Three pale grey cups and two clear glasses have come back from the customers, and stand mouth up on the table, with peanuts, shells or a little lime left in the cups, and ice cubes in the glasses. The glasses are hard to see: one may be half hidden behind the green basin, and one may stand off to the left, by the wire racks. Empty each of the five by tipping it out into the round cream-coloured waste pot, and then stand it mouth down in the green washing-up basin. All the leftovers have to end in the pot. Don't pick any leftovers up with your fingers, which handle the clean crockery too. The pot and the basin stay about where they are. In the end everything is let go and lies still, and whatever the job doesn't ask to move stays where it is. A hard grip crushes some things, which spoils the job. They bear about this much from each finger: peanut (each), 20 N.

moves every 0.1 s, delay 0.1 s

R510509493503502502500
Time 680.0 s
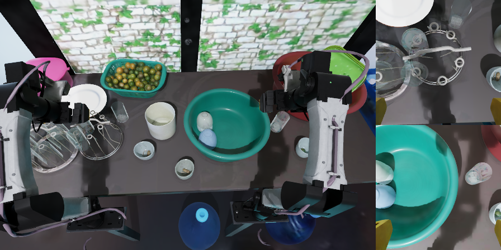C557 R576639364499587550600500502094 L401643356501589546600498502094

R520517486505503504500
R519515484506503504500
R516512482508501504500
R517514483510500505500
R517516482509500505500
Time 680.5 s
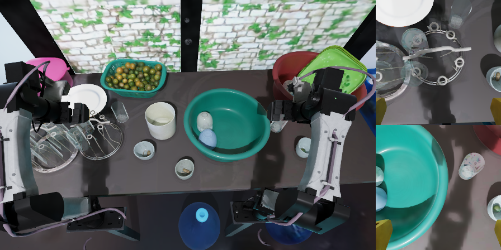C557 R585647359500585553600504493094 L401643356501589546600498502094

R516516483510498505500
R517517484511498504500
R517517485511498504500
R516517486512497504500
R517517486513497504500
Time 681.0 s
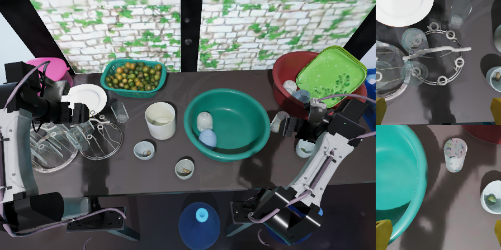C557 R597658350500580560598512485094 L401643356501589546600498502094

R517517487513497503500
R517517488514496501500
R518517489514496501500
R518518490514496501500
R520519491514496500500
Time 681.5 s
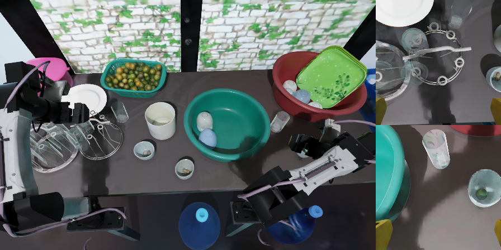C557 R607668342499572569596519481094 L401643356501589546600498502094

R521520491514497500500
R519517493513497499500
R519518494513497498500
R521520494514497496500
R516516496512497497500
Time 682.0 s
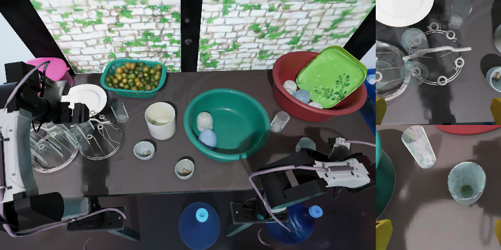C557 R617679336499563577596523482094 L401643356501589546600498502094

R515517499511496496500
R517517501512495493500
R512513501510496495500
R507513506509495494500
R508510510509494491500
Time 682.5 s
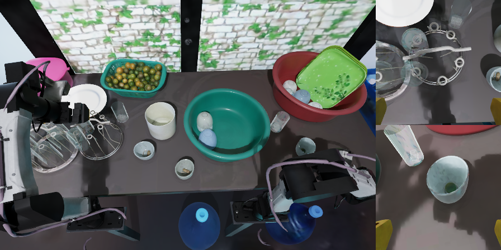C557 R625689334500556583597520487094 L401643356501589546600498502094

R505511510508495493500
R500508511506495494500
R497504514505494494500
R495502515504494495500
R494502513504495496500
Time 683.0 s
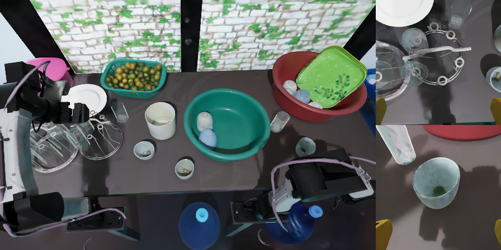C557 R628694337502552585599508493094 L401643356501589546600498502094

R495502512503495497500
R495502512503495497500
R496503512503496497500
R495503510502496498500
R494502507502498501500
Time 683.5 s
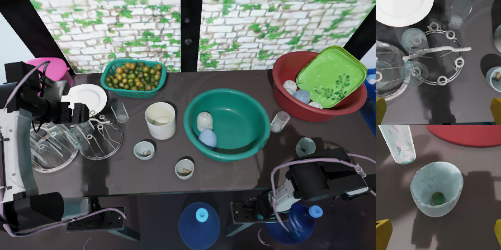C557 R628695341502551586600499498094 L401643356501589546600498502094

R495501505
R496500503
R496499503
R496499503
R496499503
R497499503
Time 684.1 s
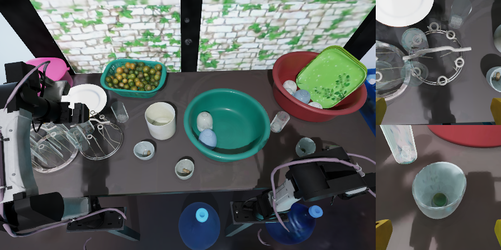C557 R628696341501551586600500499094 L401643356501589546600498502094

R498498503
R499498502
hold
hold
hold
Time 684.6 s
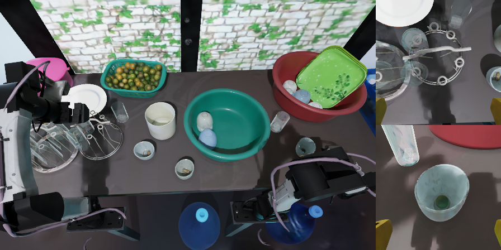C557 R627696342500550587600501499094 L401643356501589546600498502094

hold
hold
R500506510
R501512520
R498517524499500503500
R497519521497502506500
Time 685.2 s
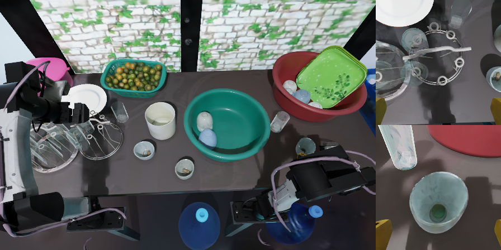C557 R628697347500547588600495502094 L401643356501589546600498502094

R498516512496503506500
R500514509496504506500
R503513508496504504500
R502512508496504503500
R502512507496504502500
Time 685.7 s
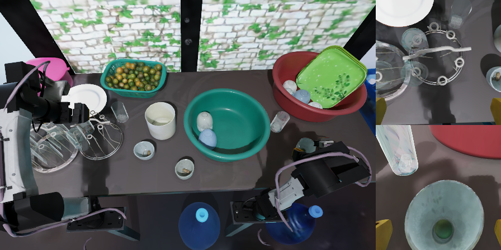C557 R627701354498547588600499503094 L401643356501589546600498502094

R502511505497503502500
R503511505497503502500
R503510503496503501500
R503509504496503501500
R503509504497503500500
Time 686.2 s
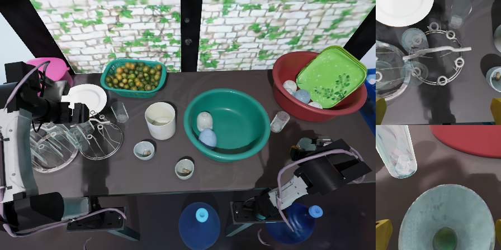C557 R626703358498547588600500502094 L401643356501589546600498502094

R504508502497503500500
R503507499496503501500
R504505498497503500500
R504505498497502500500
R504505498497502500500
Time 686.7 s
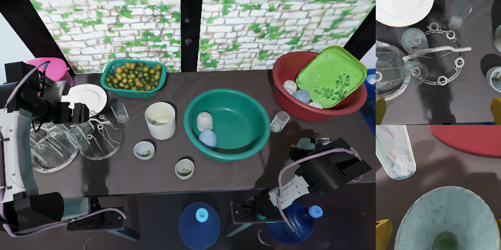C557 R626704359498547588600501502094 L401643356501589546600498502094

R504505498497502500500
R504503499497502499500
R503502499
R502500500
hold
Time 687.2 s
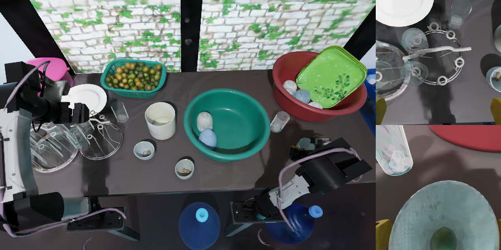C557 R627705358500550587600501500094 L401643356501589546600498502094

hold
R501498501
R501498501
R501498501
R501498501
R501498500
R501498500
R501498500501500500460
R501498500501500500460
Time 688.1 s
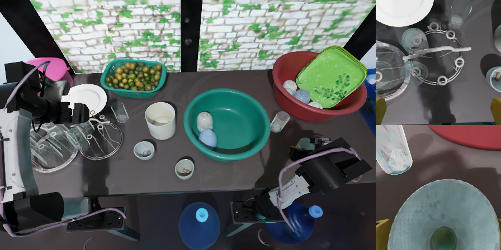C557 R627706358500551586600501500083 L401643356501589546600498502094

R501498500501500500460
R501498500501500500460
R501498500501500500460
R501498500501500500460
R506484503502500496490 L502500501501500500500
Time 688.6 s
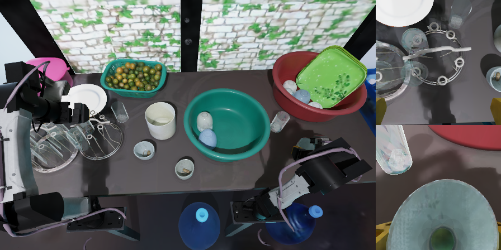C557 R627706358500551586600501500070 L401643356501589546600498502094

R512470505504500493490 L503500501502499499500
R515461507505500490490 L504500501
R509452509506499489490 L508499501505499499500
R497452508506498491490 L511498502507499499500
R492461507505498493490 L510498500506499499500
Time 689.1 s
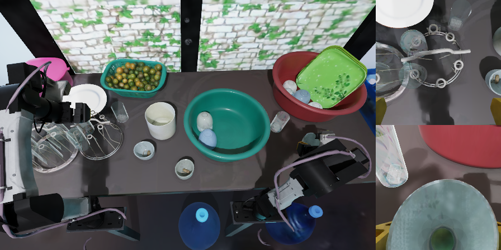C557 R630696360503548588600494499070 L402643357501588548600497503094

R484463508505497495490 L511498500506498498500
R477465507504497497490 L512499502507498497500
R474466506504497497490 L512499502507498497500
R470470505503497498490 L512498501507498497500
R465477503501497501490 L513498502508498497500
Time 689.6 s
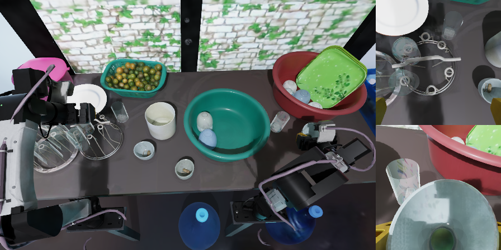C557 R622681362502542591599488503070 L406643358503583556600493505094

R463481502500497502490 L513499502508497497500
R461484500500498502490 L514499501508497497500
R460487500499498503490 L514499501508496496500
R460490500499498504490 L513499501508496496500
R461492500498498505490 L513499502508496496500
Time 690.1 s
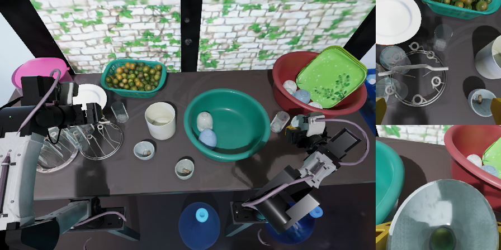C557 R606670364495540591599489510070 L412643359505576565599489506094

R461495499497498506490 L513499502509496496500
R461496499496498506490 L513500502509496496500
R461498500496498506490 L512500501509495496500
R461499500495498507490 L512500502509495496500
R463500500495499507490 L512500502509495496500
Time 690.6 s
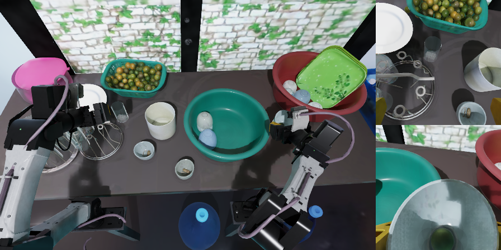C557 R587665365484541590598495520070 L418642361506566575598482507094

R463501501494499507490 L512500502509495496500
R463501502494499507490 L511500502509494496500
R465502502493499507490 L511499502509494496500
R466500502493500506490 L510500502509494495500
R465499503493500506490 L510500502510494495500
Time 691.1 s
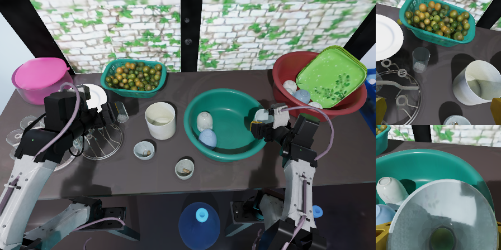C557 R568665366470546584595507530070 L424642363507555583597476508094

R466495504494500505490 L509500501509494496500
R467492506494500506490 L510500501509494496500
R467492507492500506490 L509500502510494496500
R466494507491500506490 L509500502510494496500
R465494507491499506490 L508500502509494496500
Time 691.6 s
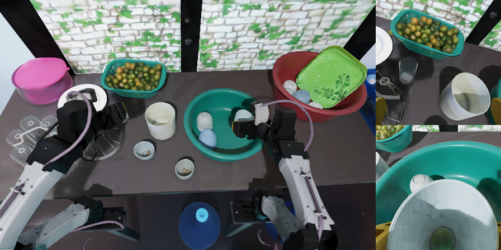C557 R550666366457552574590520538070 L431642364507542590594468507094

R465494508491499506490 L508500502509493496500
R465494508491499506490 L508500501509493496500
R463494508490498505490 L508501501509494496500
R462493508490498505490 L507500501510494496500
R461493508490498505490 L507501501509494496500
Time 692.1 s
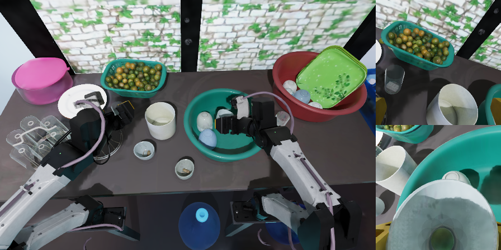C557 R532666368446559560584534542070 L437641365506529596592461506094

R461493508489498505490 L508502500509494496500
R460493507489497505490 L508501500509494496500
R460493508489497506490 L508503501508494497500
R458493506489497506490 L508505501507494498500
R456493505487496506490 L509506501506494498500
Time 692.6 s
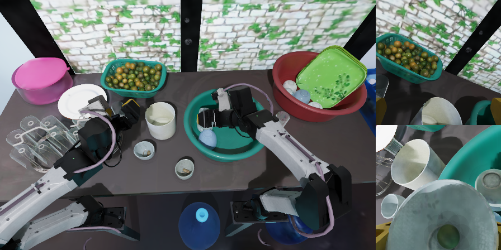C557 R515665370439564546579546541070 L442639366504512599587451503094

R455493504487495506490 L509507501506494499500
R455492505487495506490 L509506501506494499500
R454492504487495506490 L509507501506495499500
R454492503487495506490 L508506500506495500500
R453492503486496506490 L508506500505495501500
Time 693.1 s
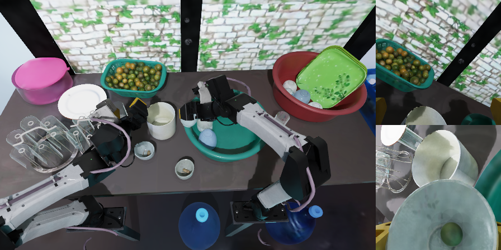C557 R498665372432568528573558536070 L447639367499500600583445501094

R454492503486496506490 L509508500504496502500
R457492503487497506490 L508507499504496502500
R468494502490497505490 L506507499502497503500
R473494501491498504490 L505507499501497504500
R476494501492498504490 L505506499502498503500
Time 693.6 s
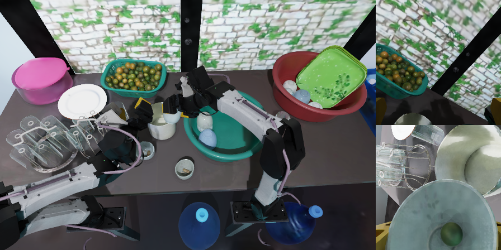C557 R482663374428568513569567527070 L451639367495492600581441500094

R477495501493498504490 L506506499501498503500
R480496500494498503490 L506507499500499504500
R483497499495498502490 L505506499500499503500
R484497499496498502490 L504505499
R485497500497498502490 L504505499500500503500
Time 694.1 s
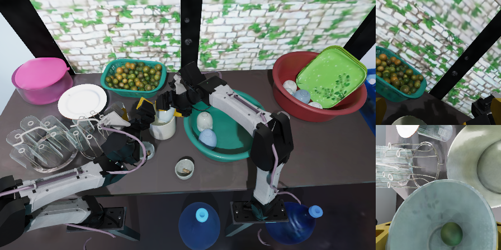C557 R476662375426567507566572522070 L452639367492489599580440499094

R486498500497498502490 L505505499501500503500
R486498500497498502490 L505505499
R488498499497498502490 L505507499499500504500
R491498499 L504505498499500504500
R493498498 L504504498500500503500
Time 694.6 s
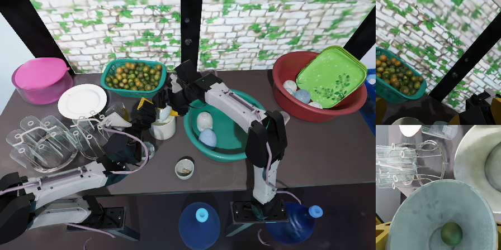C557 R473662376425566503565573519070 L452639367491487599580440500094

R494499499 L503504499500501503500
R494499499 L503506499499501504500
R494499499 L503504499499501503500
R496500499 L503501499
R498500499 L502501500
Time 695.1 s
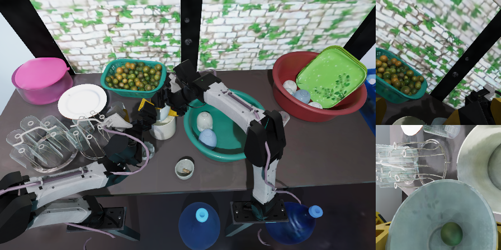C557 R471662376424565502564574519070 L453640367491487599581441499094

hold
hold
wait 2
R494499501496501501490
R488498502491501502490
R485498501486502502490
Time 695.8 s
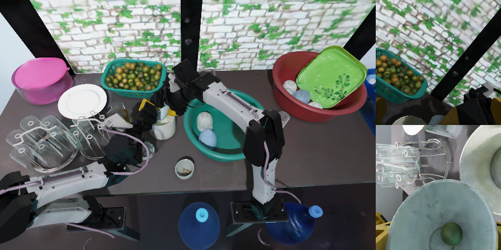C557 R470661376424565501564575518070 L453640367491487599581442499094

R485499500482502503490
R488498501480503504490
R490496501478503506490
R494495502476504506490
R497494504475504506490
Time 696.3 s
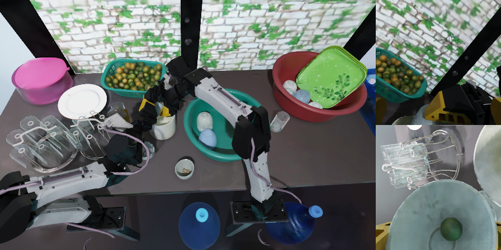C557 R463661377421560489561580499070 L453640367492487599581442499094

R500494506473505506490
R503494509473506506490
R505494509472505506490 L501502503
R506493508471505506490 L503505506
R506493508471504506490 L504506509
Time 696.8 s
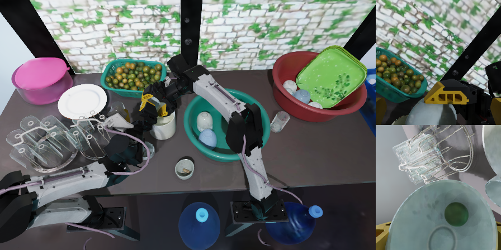C557 R462660379416548476554579471070 L454641367492488599582443499094

R507493508471504506490 L503504510
R507492508472504506490 L503502510
R507492508472504506490 L501501511502499497500
R507492506472503505490 L500500512502499497500
R508497505471502503490 L500499512502498497500
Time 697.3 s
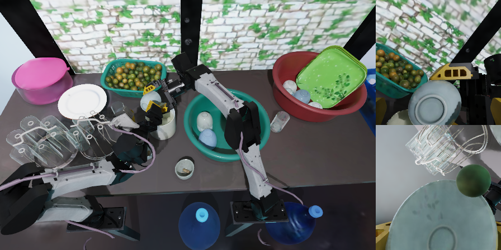C557 R462656382411532468545571446070 L457646370494489599583444499094

R508505503477501500490 L501497513502498496500
R508510502483501499490 L501496513503499496500
R507511502490501499490 L501493513504499495500
R507509502493501499490 L501491514504499495500
R508507502495501499490 L502492514503499495500
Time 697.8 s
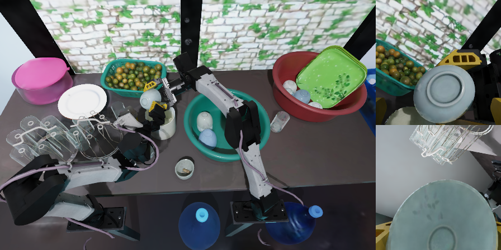C557 R462655383410523464542561433070 L459651374494490599584445499094

R508506503496501499490 L502491514504498495500
R506504503497501499490 L502490514504498495500
R504501501 L502492515503498495500
R502502499 L503493516504499495500
R501501498 L504493517504499495500
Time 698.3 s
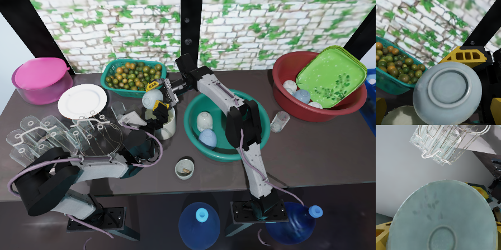C557 R464656384409523464542559431070 L461654378494490599584445500094

L504494517503499496500
L502492514504498496500
L501489512504498495500
L500490512504498496500
L500490512504498496500
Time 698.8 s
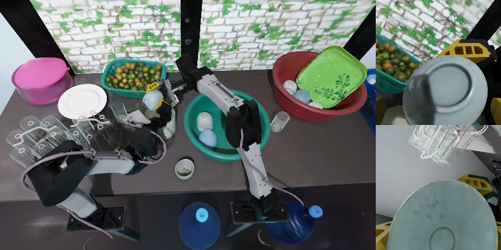C557 R464657383410523464543557430070 L463657382494490599584445499094

L500491513503498496500
L500492513503499496500
L499490511504499495500
L499490509503499496500
R499498499 L498491507503498497500
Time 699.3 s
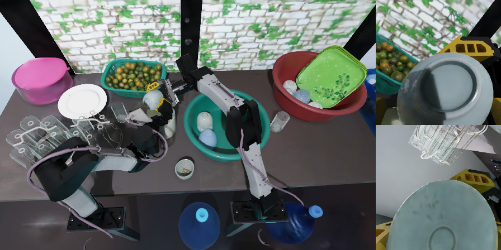C557 R464657384410523464542557430070 L464658384494489599583444499094

R499498499 L498490507503498497500
L498490507502498497500
L498490507502498498500
L497492505502498498500
L498495502
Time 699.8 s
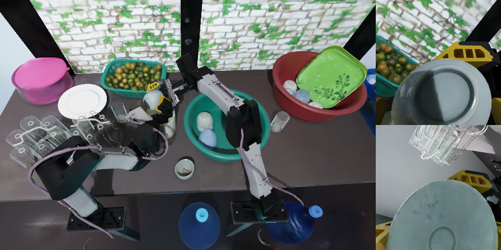C557 R464657384410523464542557430070 L464656385493488599582443499094

L499497501
L499497500
L499497500
hold
hold
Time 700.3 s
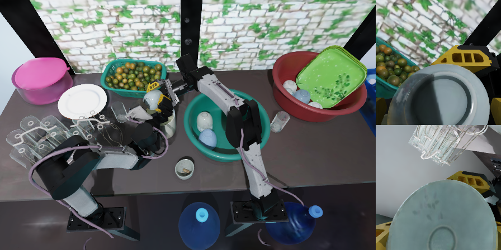C557 R464657384410523464542557430070 L464655386493488599581442499094

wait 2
L499500500500500500460
L499500500500500500460
L499500500500500500460
L499500500500500500460
L499500500500500500460
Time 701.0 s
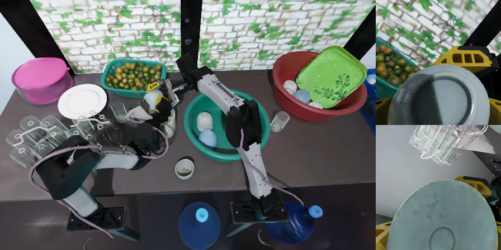C557 R464657384409523464542557430070 L464655386493488599581442499077

R505490504503500502525
R509482507505500503525
R521481510505499503521
R532488516504500503500
R525496515504499504500 L500505499
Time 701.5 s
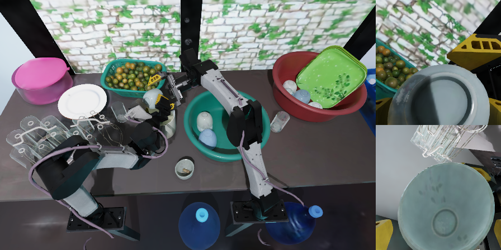C557 R470651385409525465542557430093 L464654386492486599580440498077

R523500516508500504500 L500504499
R525505519510502501500 L500502499
R526508522513505498500 L493499490
R528508527517507496500 L486496481
R528507527519510493500 L496490475499506504490
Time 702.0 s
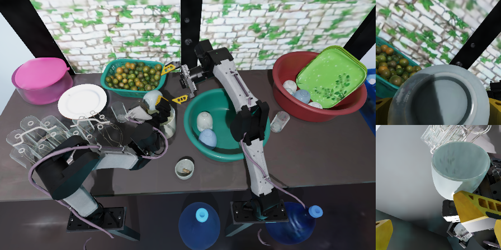C557 R482643389407524471538565435094 L463657385492489599582443500077

R527500524522511491500 L510481474501513506490
R524493519523512490500 L528482477501518509490
R522492518522512490500 L545486479501522511490
R518500516515510490500 L543490483501519509490
R516506517512510490500 L545488486502518507490
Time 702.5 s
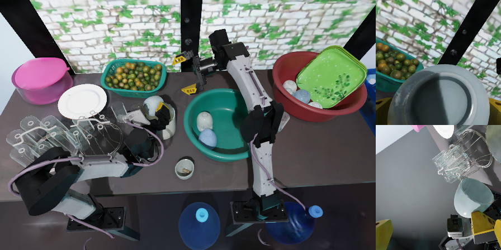C557 R491637396406534491534580451094 L467655378506493600588454491077

R515509520512511490500 L548483488502518506490
R516505520514511490500 L553480489502518506490
R517501518515511490500 L556479491503519505490
R517499518515511491500 L558483493502519506490
R516501518515512491500 L559487493501519507490
